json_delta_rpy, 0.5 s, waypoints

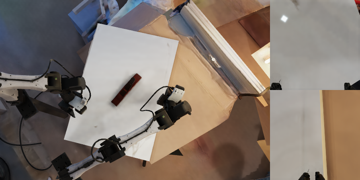R 638 -175 70, 49 63 -60, 58 -75 -31, 8. L 211 -9 86, -15 -63 -77, -88 -27 39, 51. Camera 368 -275 1406, 10 14 -98, 82 -57 0

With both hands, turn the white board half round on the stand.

{"right": {"position": {"x": -1.0, "y": 3.1, "z": 4.9}, "rotation": {"roll": -0.4, "pitch": 0.2, "yaw": -0.5}, "grip": 0.00}, "left": {"position": {"x": 76.8, "y": 5.3, "z": 15.6}, "rotation": {"roll": -1.9, "pitch": -0.3, "yaw": 4.8}, "grip": 0.55}}
